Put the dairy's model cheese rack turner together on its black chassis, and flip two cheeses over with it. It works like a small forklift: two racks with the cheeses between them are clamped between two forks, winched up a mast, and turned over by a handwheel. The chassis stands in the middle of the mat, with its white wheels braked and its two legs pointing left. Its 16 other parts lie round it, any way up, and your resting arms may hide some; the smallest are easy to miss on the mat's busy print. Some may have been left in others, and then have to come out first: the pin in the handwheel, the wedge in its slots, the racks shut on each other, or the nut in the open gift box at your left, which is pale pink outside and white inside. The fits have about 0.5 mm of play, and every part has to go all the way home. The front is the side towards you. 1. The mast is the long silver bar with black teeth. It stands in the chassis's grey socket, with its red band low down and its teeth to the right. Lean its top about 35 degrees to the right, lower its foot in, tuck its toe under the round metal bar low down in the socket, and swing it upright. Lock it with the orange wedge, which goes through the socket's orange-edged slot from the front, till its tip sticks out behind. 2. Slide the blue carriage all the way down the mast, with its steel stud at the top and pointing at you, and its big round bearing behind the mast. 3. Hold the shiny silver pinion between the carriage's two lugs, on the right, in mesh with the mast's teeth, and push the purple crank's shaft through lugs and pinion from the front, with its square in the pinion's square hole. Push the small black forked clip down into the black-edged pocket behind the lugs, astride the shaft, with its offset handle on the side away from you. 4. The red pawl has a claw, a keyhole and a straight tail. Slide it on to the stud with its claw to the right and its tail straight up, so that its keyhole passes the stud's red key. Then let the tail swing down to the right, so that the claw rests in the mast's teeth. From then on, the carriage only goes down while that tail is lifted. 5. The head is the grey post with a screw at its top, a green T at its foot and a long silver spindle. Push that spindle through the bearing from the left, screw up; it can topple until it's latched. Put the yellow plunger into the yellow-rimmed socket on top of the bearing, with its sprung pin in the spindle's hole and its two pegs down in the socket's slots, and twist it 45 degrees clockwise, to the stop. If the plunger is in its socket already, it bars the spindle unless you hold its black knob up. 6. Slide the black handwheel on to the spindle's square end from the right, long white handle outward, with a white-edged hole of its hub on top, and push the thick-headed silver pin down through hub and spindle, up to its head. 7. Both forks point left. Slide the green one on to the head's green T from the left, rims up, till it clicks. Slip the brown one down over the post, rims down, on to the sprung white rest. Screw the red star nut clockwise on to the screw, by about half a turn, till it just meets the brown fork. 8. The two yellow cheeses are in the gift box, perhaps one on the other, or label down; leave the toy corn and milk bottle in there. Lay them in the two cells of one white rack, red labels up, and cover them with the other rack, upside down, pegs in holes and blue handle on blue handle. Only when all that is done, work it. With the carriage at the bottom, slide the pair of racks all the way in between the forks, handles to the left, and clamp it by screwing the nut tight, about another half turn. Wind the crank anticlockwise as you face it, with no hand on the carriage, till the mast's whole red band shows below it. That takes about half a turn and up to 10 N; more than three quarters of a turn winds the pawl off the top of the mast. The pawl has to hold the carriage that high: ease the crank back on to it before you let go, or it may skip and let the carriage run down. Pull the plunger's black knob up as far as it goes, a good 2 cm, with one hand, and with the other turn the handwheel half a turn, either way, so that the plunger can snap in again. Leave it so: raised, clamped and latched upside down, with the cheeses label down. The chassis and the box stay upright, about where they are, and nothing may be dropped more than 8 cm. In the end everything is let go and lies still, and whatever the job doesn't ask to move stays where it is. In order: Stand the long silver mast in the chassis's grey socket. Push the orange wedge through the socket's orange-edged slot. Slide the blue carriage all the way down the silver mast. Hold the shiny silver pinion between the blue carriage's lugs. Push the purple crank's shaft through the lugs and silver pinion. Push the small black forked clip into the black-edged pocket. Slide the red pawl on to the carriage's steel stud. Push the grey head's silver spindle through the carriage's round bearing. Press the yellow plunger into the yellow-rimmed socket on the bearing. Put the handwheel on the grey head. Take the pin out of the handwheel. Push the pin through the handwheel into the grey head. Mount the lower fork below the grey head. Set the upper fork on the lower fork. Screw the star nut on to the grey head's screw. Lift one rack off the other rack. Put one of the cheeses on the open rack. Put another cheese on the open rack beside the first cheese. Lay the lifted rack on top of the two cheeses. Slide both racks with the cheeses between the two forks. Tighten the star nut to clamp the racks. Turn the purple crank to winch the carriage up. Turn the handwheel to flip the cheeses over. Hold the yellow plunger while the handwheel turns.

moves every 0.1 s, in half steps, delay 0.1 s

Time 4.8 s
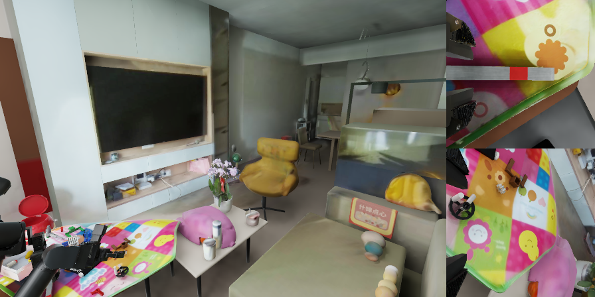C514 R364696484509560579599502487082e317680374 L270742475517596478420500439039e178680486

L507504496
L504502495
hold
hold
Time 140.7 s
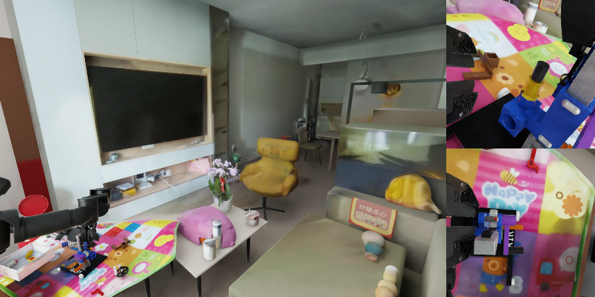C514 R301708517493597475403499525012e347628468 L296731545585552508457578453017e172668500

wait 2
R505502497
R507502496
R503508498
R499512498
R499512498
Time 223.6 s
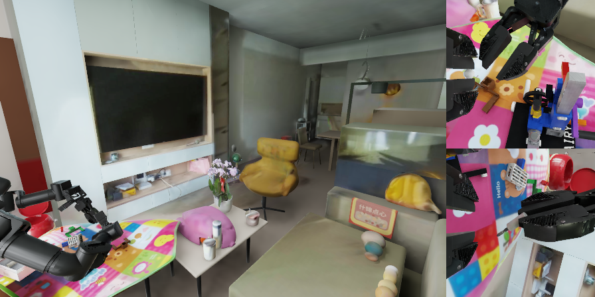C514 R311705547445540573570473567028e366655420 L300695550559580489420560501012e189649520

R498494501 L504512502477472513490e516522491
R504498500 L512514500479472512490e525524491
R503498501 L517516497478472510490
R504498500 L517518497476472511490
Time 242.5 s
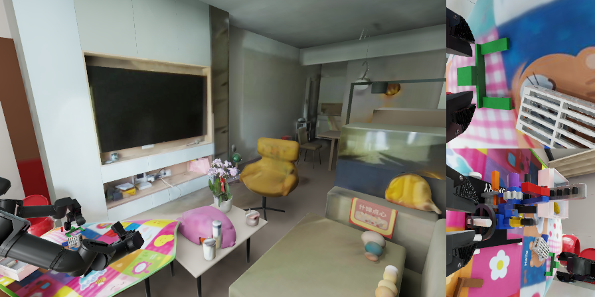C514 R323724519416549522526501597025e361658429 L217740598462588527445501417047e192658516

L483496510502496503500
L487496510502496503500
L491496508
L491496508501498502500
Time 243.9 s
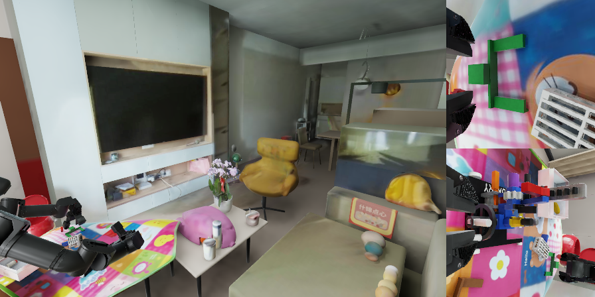C514 R323724519416549522526501597025e361658429 L212739600457586526448500415047e195657516

hold
L495512503
L487526505498500501500
L486528503
L489524504
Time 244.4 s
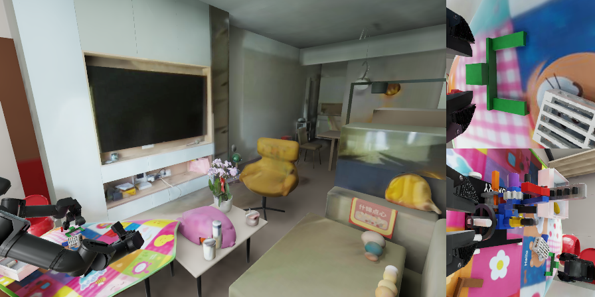C514 R323724519416549522526501597025e361658429 L210743602457586526448500415047e197657516

L491524505
L490524503
L497514502500500500460
L500504500500500500460
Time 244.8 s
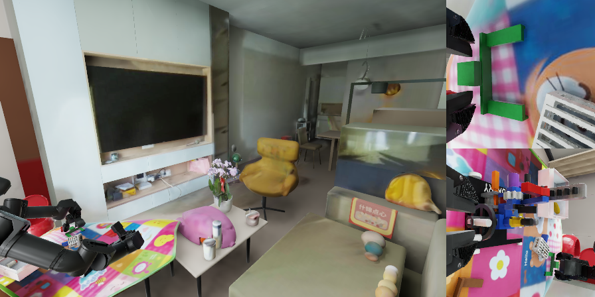C514 R323724519416549522526501597025e361658429 L208747603457586526448500414039e200657516

L502500499500500500462
L502500499498500501469
L502502499498500501469
L502500499500500500469
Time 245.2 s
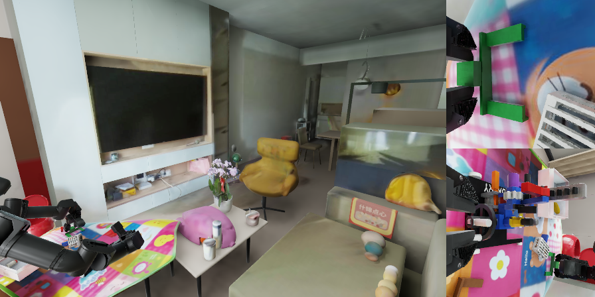C514 R323724519416549522526501597025e361658429 L208747603457586526448499414032e199657516

L502482499
L496462498
L497452502
L499452503
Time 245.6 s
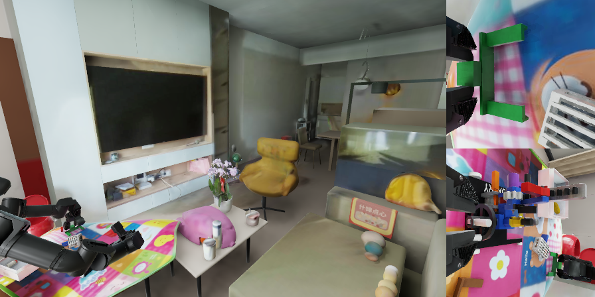C514 R323724519416549522526501597025e361658429 L208741602457587525448499414032e196656517

L499470503
L498486505
hold
hold
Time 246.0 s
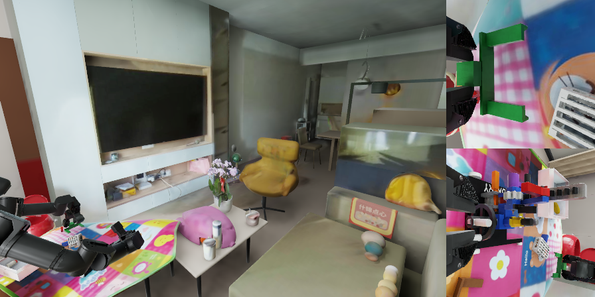C514 R323724519416549522526501597025e361658429 L208737602457587526448500415032e188655516

hold
R475468517495504512495 L522476478504512491490
R449438531490508527495 L546454455507524480490
R438422537491508533500 L553450443509530474490
R439426535490508531500 L553452440509530474490
R442432531488506532500 L557448438507530475490
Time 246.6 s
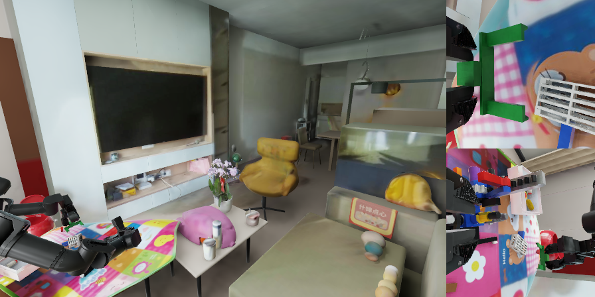C514 R312711525409532524531516594020e360659431 L219727593478590538434515427032e172654512

R440434527488504532500 L560444436505530476490
R452448520490502527500 L552450445503526480490
R463458516491502521500 L544460452497522483490
R467462514490502519500 L542462456498520485490
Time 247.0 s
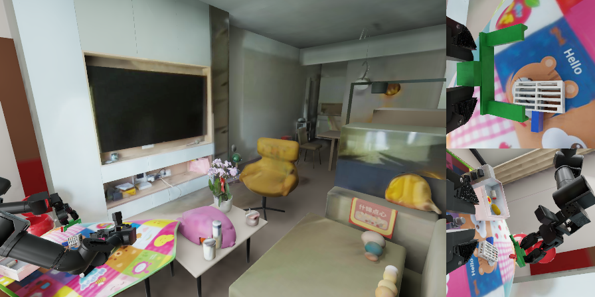C514 R301700530404515525528529591020e358660433 L230716581499591541424526440032e160651508

R478474510495502512500e488512502 L526474474500512491490
R477476508495500512500e486514503 L527474471497512490490
R473470509492500518500 L536466461495516487490
R466464510491500521500 L543458457496518484490
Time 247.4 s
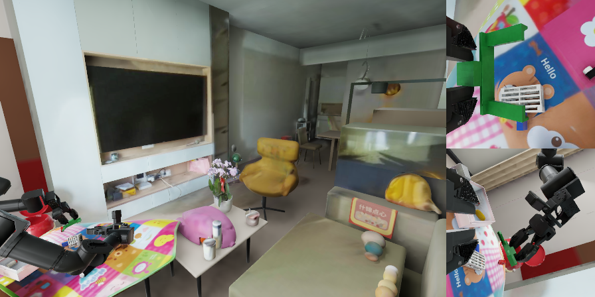C514 R296694532403506525525537589020e356662434 L237710574511591539420532448032e156648507

R480478505494500513500 L526474474497512490490
R480480505494498513500 L528474473495510491490
R474474508491498517500 L537466463492512486490
R468470509490498519500 L544456456493516483490
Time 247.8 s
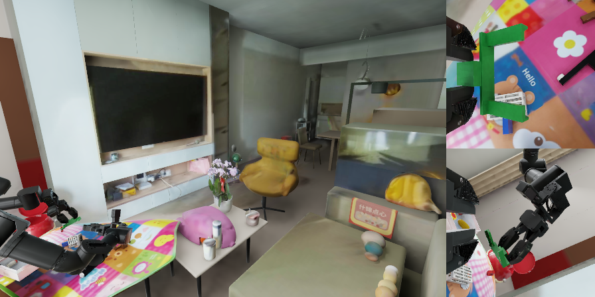C514 R290689533403496523519546587020e353664436 L244703567523592533419537454032e154645506

R483480507494500513500 L526470474495510491490
R484484504494498513500 L528472473492510491490e501506497
R480480505491498517500 L538464462489512485490e502506499
R471476505490496519500 L544458456488512484490
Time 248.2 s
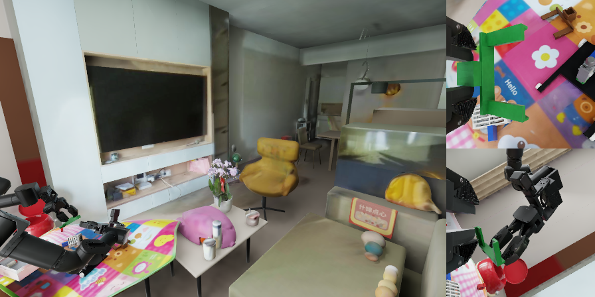C514 R285685534403486522512552584020e351665438 L251696560533591526419541459032e153644506

R483486503493498511500 L530472472492508491490
R483486503493498511500 L531470473491508489490
R479480503491498517500 L540462461487510485490
R473478501490496519500 L545458461486510483490
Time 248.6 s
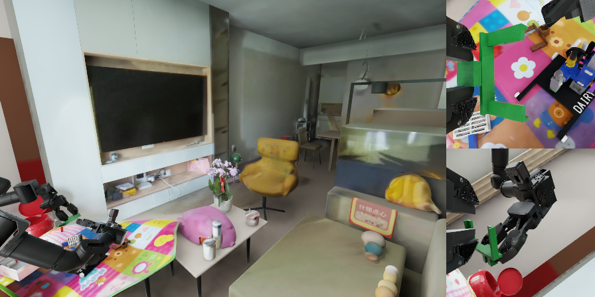C514 R280681534405477521504558581020e348666440 L257690553542589516420545461032e153645506

R485488502494498513500 L531470473491506489490
R497496502 L525476479492506491490
L526476476491506492490
L523478480491504492490
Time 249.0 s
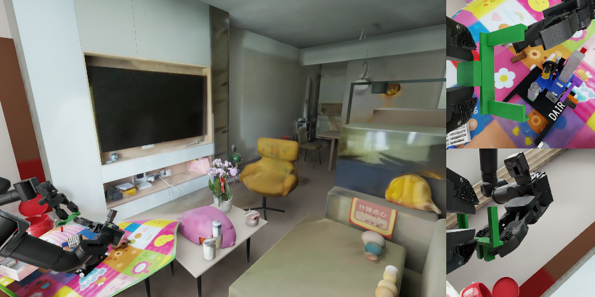C514 R277679534406473521500561580020e346668441 L263684547549587507421548461032e155645507

L519480485493504492490
L515484489494502494490
L513488490497502495490
L511492491498502497490
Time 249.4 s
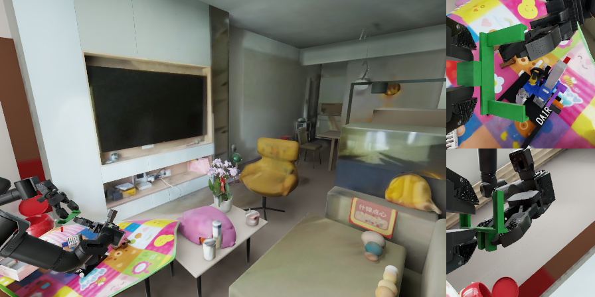C514 R278679534406472521500561580020e346668441 L266681544552585503422549461032e156646507

L511492491496502498490
L509492492496502498490
L509492495498502497490
L508492493498502497490
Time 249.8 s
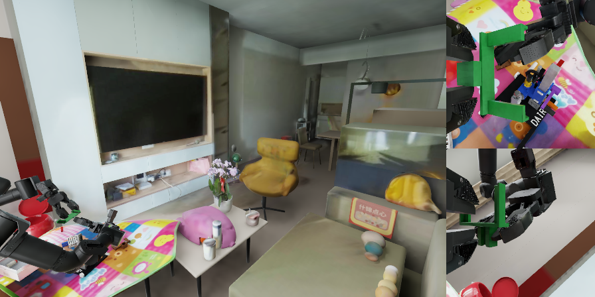C514 R278679534406472521500561580020e346668441 L267680543554584501423550461032e157646508

L508492493
L505496497
L504498500
hold
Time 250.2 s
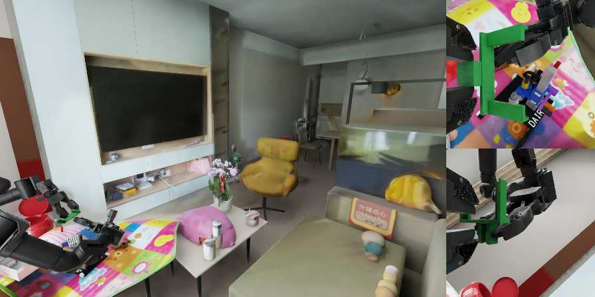C514 R278679534406472521500561580020e345668442 L268679542555584500423550461032e157646508

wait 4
R486494503
R473490506501498502500
R474490503
R479494503
R481496504
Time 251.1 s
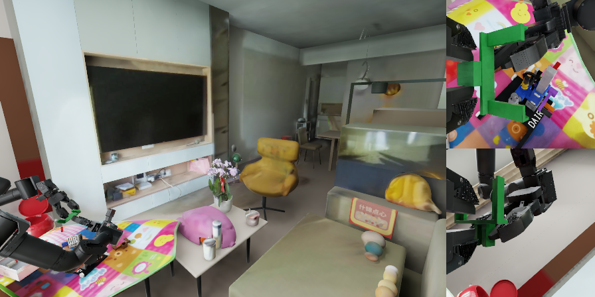C514 R274678536406472521499560580020e344668442 L268679542555584500423550461032e157646508

R479494503
R485496502
R488496500
R487496501
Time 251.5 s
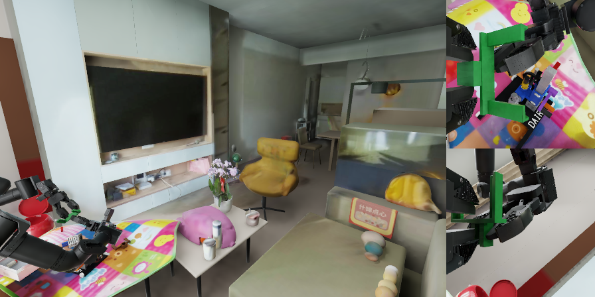C514 R272677536406472521499560580020e343668443 L268679542555584500423550461032e157646508

R484494500
R482496501
R484496500
R488498500500500500480
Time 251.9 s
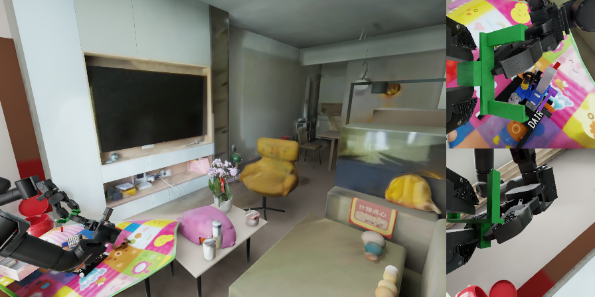C514 R270676537406472520499560580020e343668443 L268679542555584500423550461032e157646508

R493498499500500500480
R495498498500498500487
R495496498500498500494
R495496498500498500494
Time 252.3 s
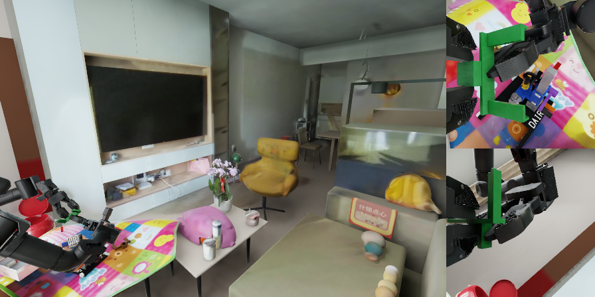C514 R269677537406472521499561580007e343669443 L268679542555584500423550461032e157646508

R495496498500500500494
R495496498
R495496498
R496496500
R496496500
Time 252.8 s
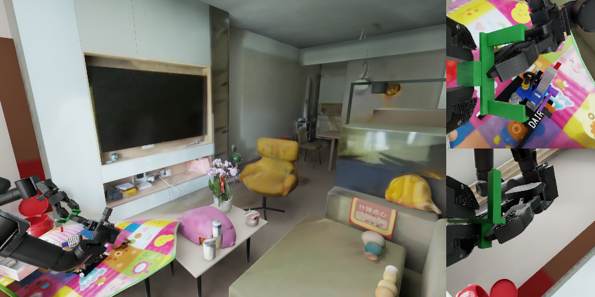C514 R269677537406472521500561579007e343669443 L268679542555584500423550461032e157646508

R496496500
R496496500
R497498499
R497498499
R496498500
R496498500
R497498499
R497498499
R497498499
R497498499 L501500497499500498514
R497498499 L501500497499500498514
L501500497499500498512
R505504502 L498500504500500500506
R507504501
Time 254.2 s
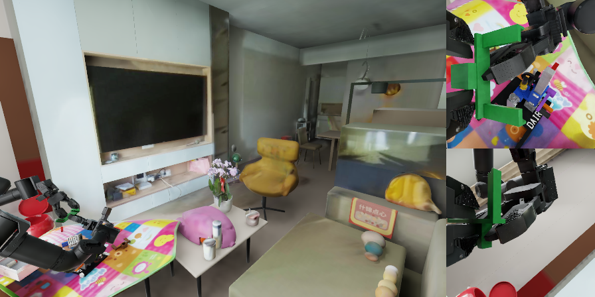C514 R268676536406471520499560580007e343669443 L269679542555583500423551461044e157646508

R507504501
R503502501
hold
L487482501
